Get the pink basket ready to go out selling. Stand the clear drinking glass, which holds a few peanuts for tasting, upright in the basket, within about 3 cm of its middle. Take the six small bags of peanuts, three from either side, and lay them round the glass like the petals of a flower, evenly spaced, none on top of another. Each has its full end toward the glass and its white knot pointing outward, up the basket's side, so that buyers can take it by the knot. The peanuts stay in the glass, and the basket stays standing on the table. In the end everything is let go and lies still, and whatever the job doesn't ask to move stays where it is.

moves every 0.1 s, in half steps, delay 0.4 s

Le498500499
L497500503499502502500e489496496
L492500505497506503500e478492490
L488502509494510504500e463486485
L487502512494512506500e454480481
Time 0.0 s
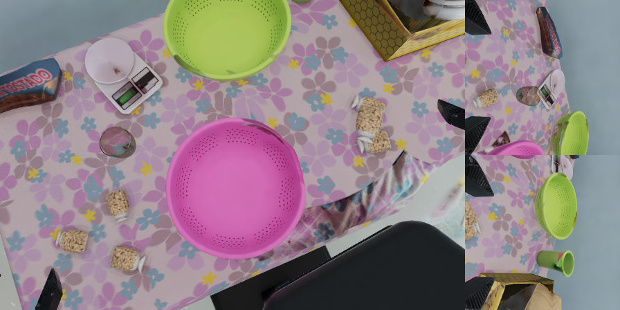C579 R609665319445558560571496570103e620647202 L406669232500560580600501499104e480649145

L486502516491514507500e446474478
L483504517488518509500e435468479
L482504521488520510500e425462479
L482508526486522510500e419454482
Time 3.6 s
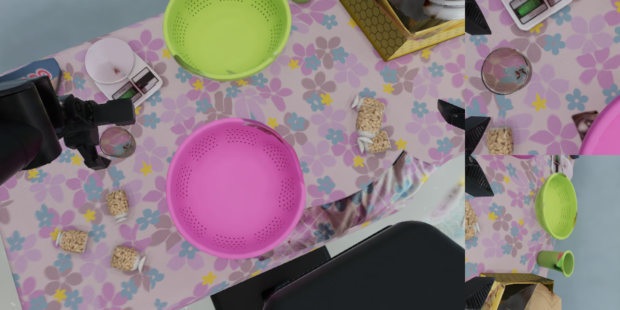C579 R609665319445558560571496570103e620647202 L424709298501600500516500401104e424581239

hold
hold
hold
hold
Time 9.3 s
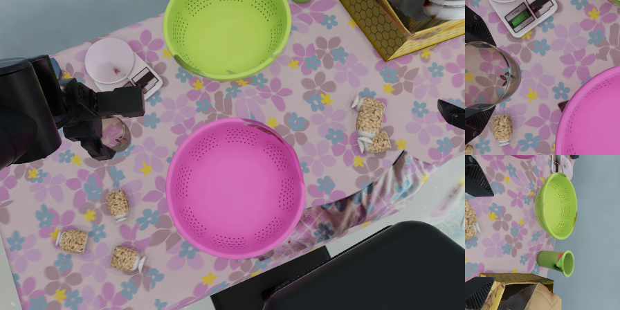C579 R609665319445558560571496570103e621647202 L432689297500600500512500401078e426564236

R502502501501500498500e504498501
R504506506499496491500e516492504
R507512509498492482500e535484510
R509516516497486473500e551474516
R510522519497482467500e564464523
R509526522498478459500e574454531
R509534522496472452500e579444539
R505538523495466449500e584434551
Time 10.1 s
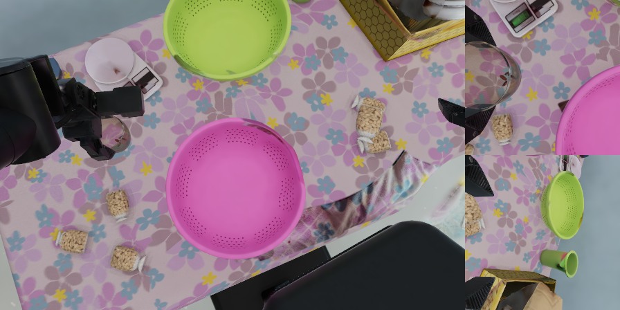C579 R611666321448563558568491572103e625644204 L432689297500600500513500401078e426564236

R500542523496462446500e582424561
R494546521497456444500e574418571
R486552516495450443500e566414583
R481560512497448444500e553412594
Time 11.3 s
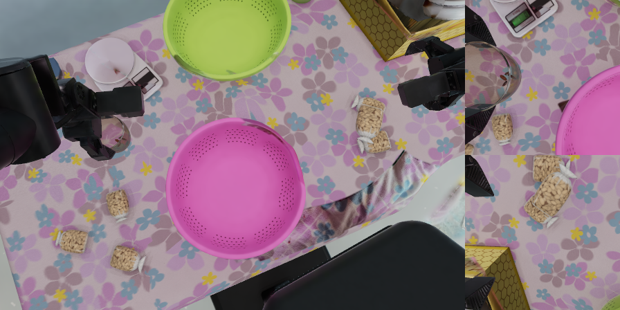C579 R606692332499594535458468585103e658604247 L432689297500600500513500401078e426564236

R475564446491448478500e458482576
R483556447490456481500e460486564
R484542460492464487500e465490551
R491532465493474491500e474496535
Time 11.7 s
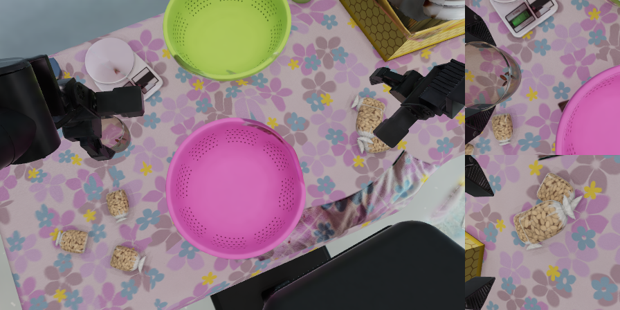C579 R598706325506595532420486558103e653594266 L432689297500600500513500401078e426564236

R498520476496484494500e484498520
R502510490499494497500e493498508
R501504496
hold
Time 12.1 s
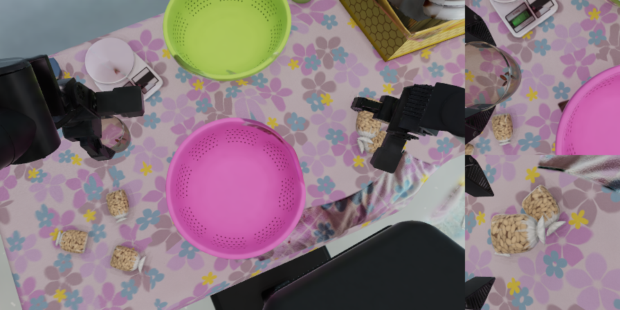C579 R594716316508595529406498533103e646592278 L432689297500600500513500401078e426564236

hold
hold
L511502498498504499490e501502503
L543510488496518499490e505504508
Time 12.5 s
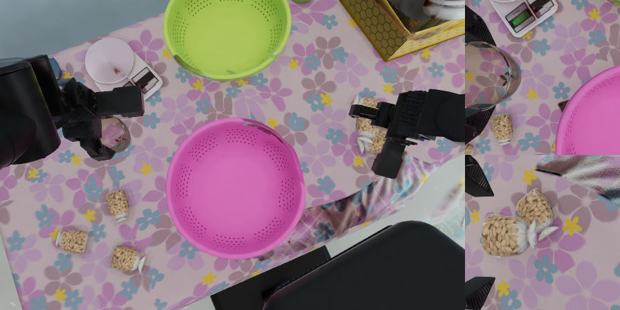C579 R594717314509595529404500529103e644592280 L432689297500600500513500401078e426564236

L589518477492538497490e509510516
L631524460489558496490e515516524
L656522450487570495490e519520530
L669518438489580496490e521524531
L675510433494584494490e523526532
L674500429498584493490e523526532
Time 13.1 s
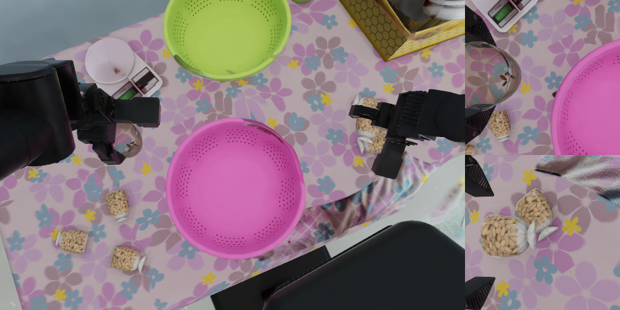C579 R594718314509595528404500529103e644592280 L442691294499600496495496400078e427565238

L660490432503580492490e523526530
L646484438507574492490e522526527
L621480446507562492490e518522521
L594482457507546492490e515518516
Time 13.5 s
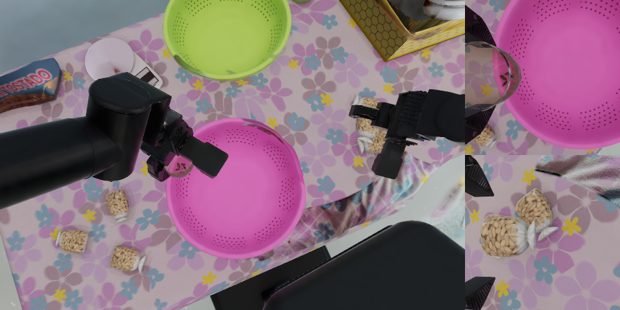C579 R594718314509595528404500529103e644592280 L473693282497600492442492419078e431569243

L558488474505528493490e509512510
L526496486501512496490e504506506
L510500495
L507500498
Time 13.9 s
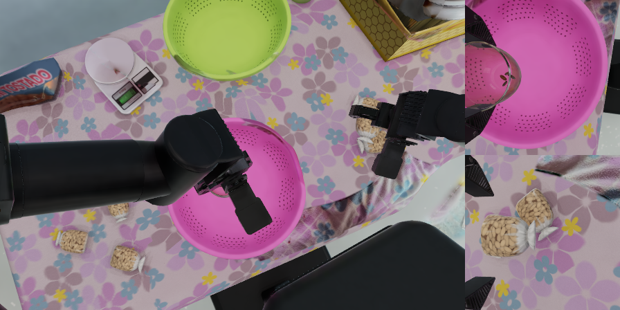C579 R594718314509595528404500529103e644592280 L498690272498600499411498454078e435573247

L504500499
L504500499
L504500499
L504500499
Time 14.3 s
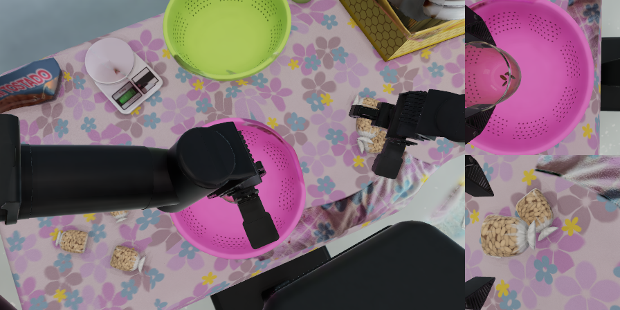C579 R594718314509595528404500529103e644592280 L503689270500600500408500462078e436574248

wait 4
R500502500500500500476 L500512500
R502504501500500500476 L500524500
R501504503500500500480 L498532499
R499504502500500500491 L496532499
R497504501 L496532499
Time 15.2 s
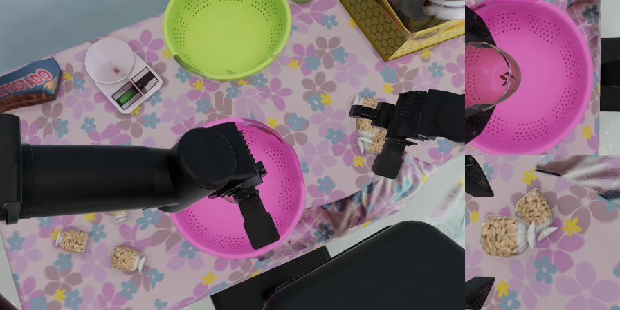C579 R594718314509596528404500529102e644592280 L503689270501600500407501462078e436574249

R497504501 L496532501e497534503
R499504502 L496532499e495538502
R499504504 L497532497
R499504504 L496532499
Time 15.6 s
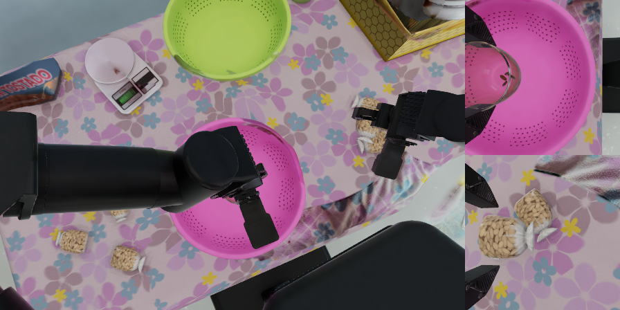C579 R595719314509596528404500529080e643592281 L504694270501600500407501463078e437578250

R497504503 L496534501
R497506501 L496534499
R497504501 L496532499e498536499
R499504502 L496532499e495538496
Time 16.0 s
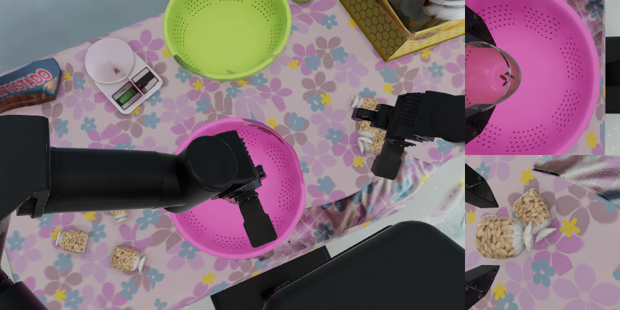C579 R595720314509596528404500529080e642592282 L504700270501600500407501463078e437583251

R499504504 L497532497
R499504504 L497532497
R497504503 L496532499
R497504503 L496534499
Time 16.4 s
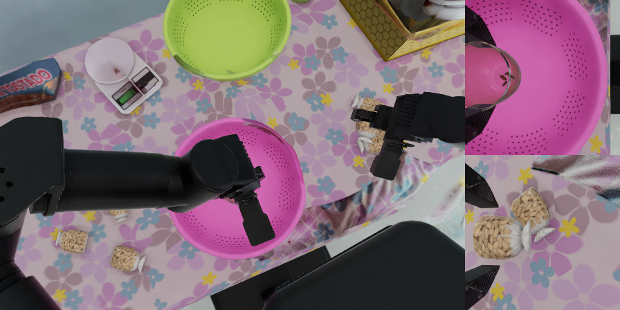C579 R595721314509596528404500529080e642592283 L504705270500600501407501463078e438587252

R497504503 L496532499e499536496
R499504502 L495532496e496538492
R499506502 L498532495
R499506504 L496532499
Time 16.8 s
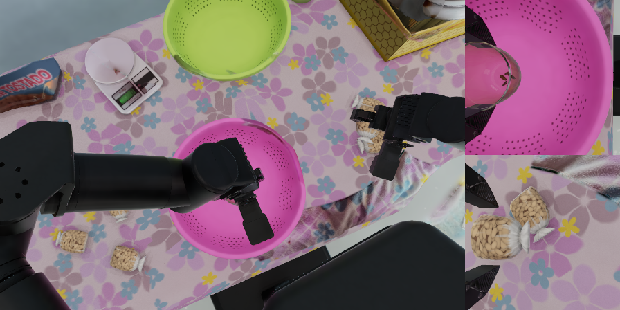C579 R595722314509596528404500529080e641593284 L504711270501600500407501462078e438592252

R497504503 L496532499
R497504503 L495534496
R497504501 L496534499e501536492
R499510502 L496526499e496536488
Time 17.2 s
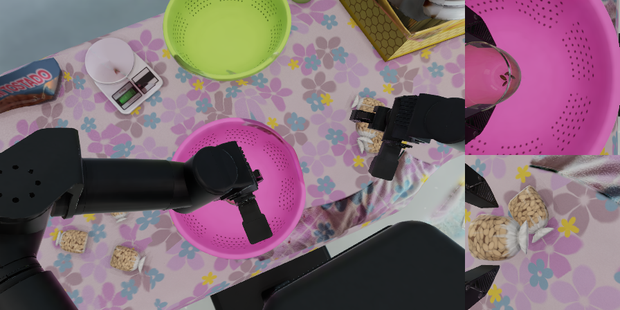C579 R595723314509596528404500529080e640593285 L504717270501600500407501462078e438599251

R499516504 L498518495
R499512502500500500472 L497510497499498502526
R497504501500500500472 L496506501499498502526
R497500503500500500477 L495502502499500502522
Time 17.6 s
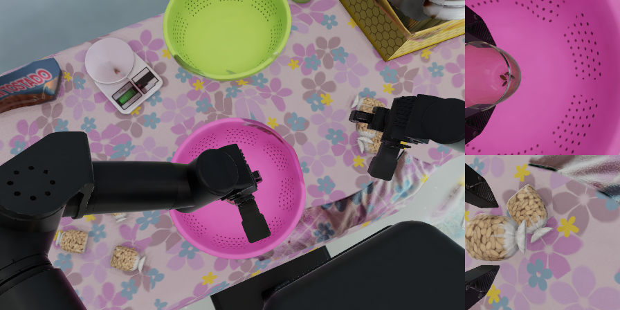C579 R595724314509596528404500529080e639594286 L504723270501600501407501463078e439603251

R497500503500500500487 L496502501500500500510e493514491
R497500503500500500487 L497502501e491516488
R497500503502500501487 L496504499
R499490502 L497490501
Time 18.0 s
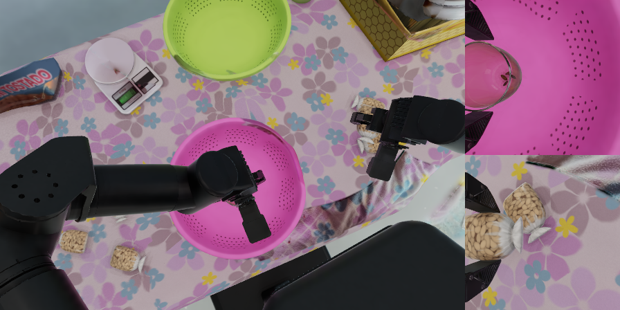C579 R595726314509596528404500529066e638594287 L504725269500600500407500462097e439606250

R500480500 L497478501
R501474498 L499470504
R499474502 L498470506
R500474500 L498470506
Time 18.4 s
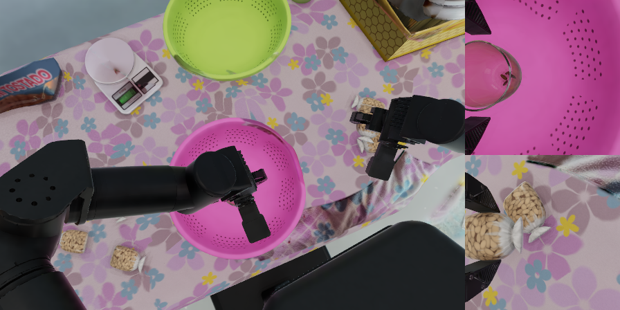C579 R594726314509596528404500529065e638594287 L504725269501600500407500462104e438607249

R500474500 L498470506e485496488
R500474500 L498470506e485496488
R499474502 L499470502
R499474502499492502490 L498470499500496500500
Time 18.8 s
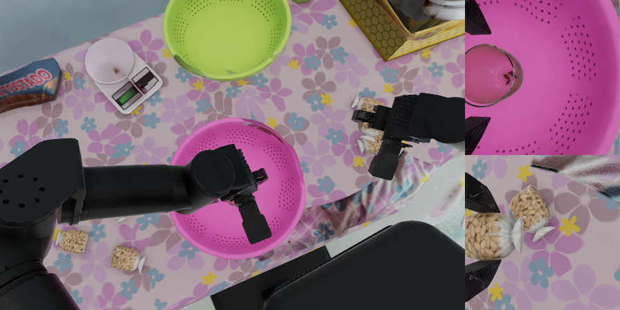C579 R594722314509596528404500529065e640593284 L504721269500600499407500462104e437605249

R497474501499482502490 L498468506502490501500
R501474503500476500490 L496470505502482501500
R501474504502472501490 L496470501502478501500
R502474507502472501490 L494470498500476500500
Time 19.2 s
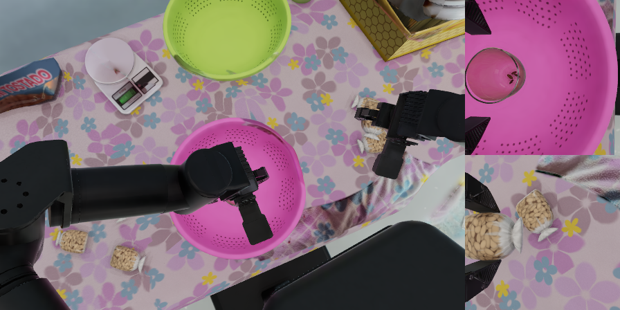C579 R594717314508596528404500527065e645592279 L504715269500600499408500462104e434603247

R501474509502472501490 L495472496501476498500
R498472512502470501490 L493474495501476498469
R498472510501470503490 L491474490500478500469
R498472510501470503490 L490474492500478500473
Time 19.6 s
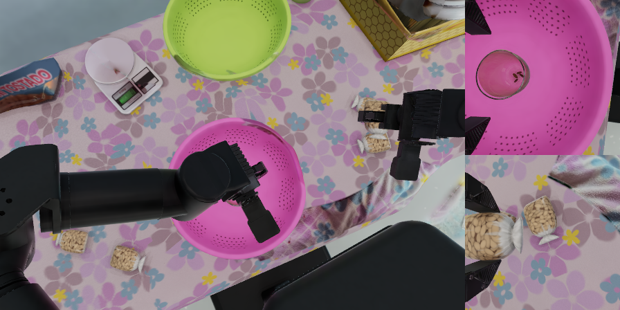C579 R594712313503596528400501507065e651593269 L503709269499600500414499450104e432602245

R498472510504472501490 L490474492501478498488
R497472509504470501490 L488476491501480498500
R497474503501470503490 L486476491500480500500
R499474504500470500490 L486478491500480500500
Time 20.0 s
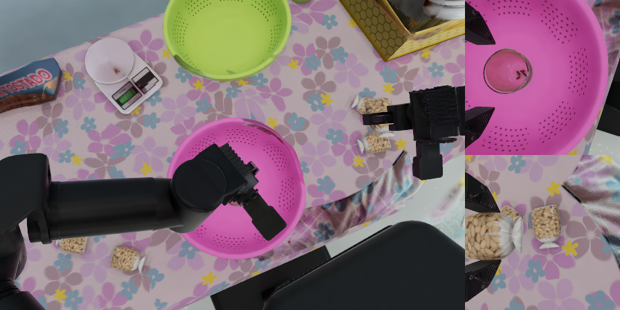C579 R594708313496596528401500484065e655597261 L501704268499600500423500436079e429602243

R499474504500470500490 L487478489501482498500
R498482506502482501490 L492486493501490498500
R498492506 L497494497
hold
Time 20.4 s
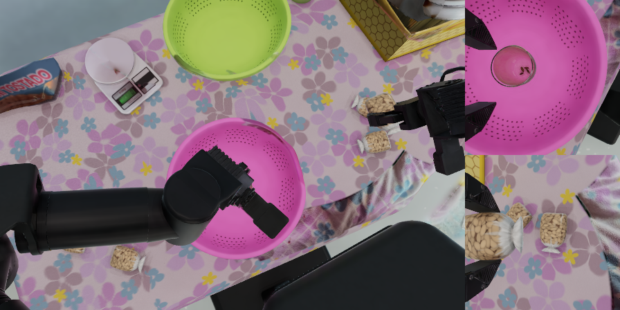C579 R594703314489596527407500462065e656599257 L498700267499600500434500425073e426602240

hold
hold
L493500502e495504492
L478504501502496501500e486504480
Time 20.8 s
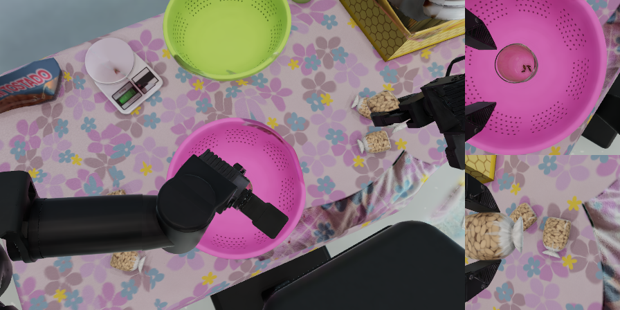C579 R594700314487596526412500453065e656598257 L497698265500600500439500421073e424602238

L453510500504492501500e471504462
L429516491503488503500e458506440
L408522484505486504500e451506418
L393524472504484506500e447504400
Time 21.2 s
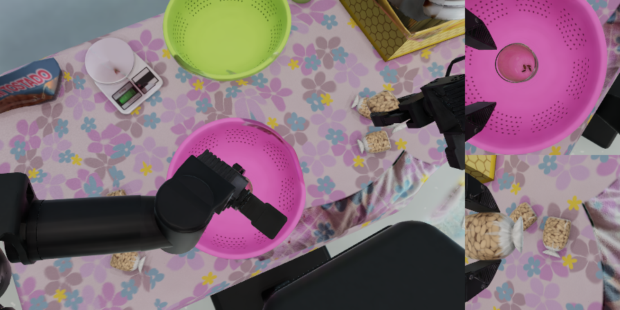C579 R594700314486596526412500453065e656598257 L496698266500600501439501421073e423602236

L383526460506482506500e448502384
L377524445505480508500e455498371
L377522428503480510500e465494360
L380518419503480510500e476490355
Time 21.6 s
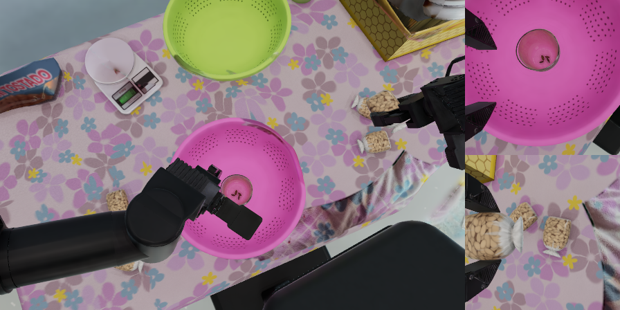C579 R594700314486596526412500453065e656598257 L482700265497600505445503417073e416602224

L386516408500480511500e489486354
L397512401500480511500e502484358
L413508399500482513500e514482367
L427504401498482510500e522480380
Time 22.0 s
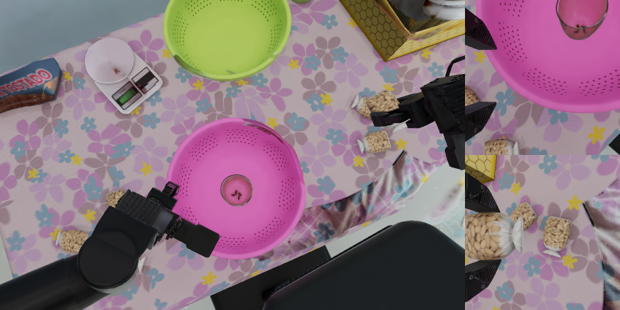C579 R594700314486596526412500453065e656598257 L458704256490599510454505411073e408602199

L444502408497484509500e526480397
L454502420497488509500e526480416
L472500441498492506500e523486436
L477494475501494504500e517490459
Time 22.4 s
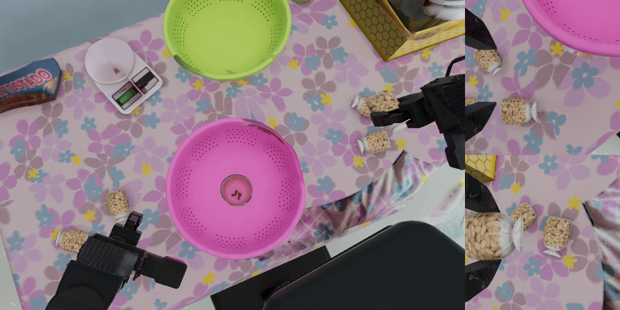C579 R594700314486596526412500453065e656598257 L439706239481598510465503406073e408599174

L488494491e508494484
L496498499
hold
hold
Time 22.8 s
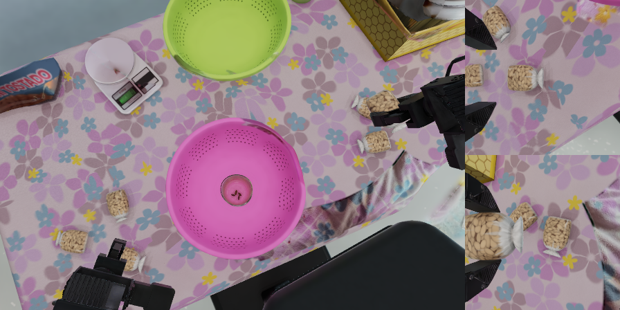C579 R594700314486596526412500453065e656598257 L431706225476597507471500404073e412596159

hold
hold
hold
hold
